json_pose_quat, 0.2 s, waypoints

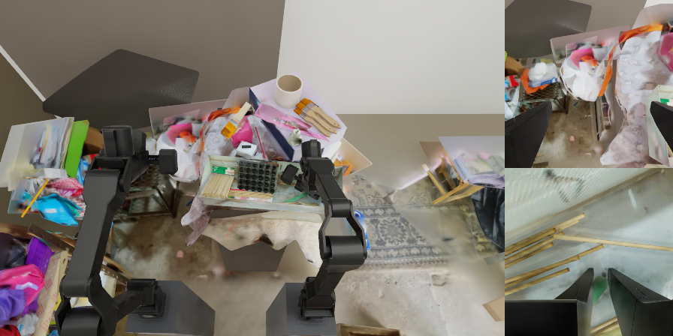R 360 -242 -27, 23 -11 -97, -49 -87 -1, 10. L 352 236 190, 73 1 -68, 1 -100 -1, 86. Camera -82 -47 864, 51 0 -86, 2 -100 1
{"right": {"position": [0.360, -0.242, -0.027], "rotation": [0.025, 0.959, -0.255, 0.124], "gripper": 0.010}, "left": {"position": [0.352, 0.236, 0.190], "rotation": [0.004, -0.917, -0.002, -0.399], "gripper": 0.086}}

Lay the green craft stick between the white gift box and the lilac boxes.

{"right": {"position": [0.368, -0.241, -0.013], "rotation": [0.047, 0.948, -0.248, 0.194], "gripper": 0.007}}
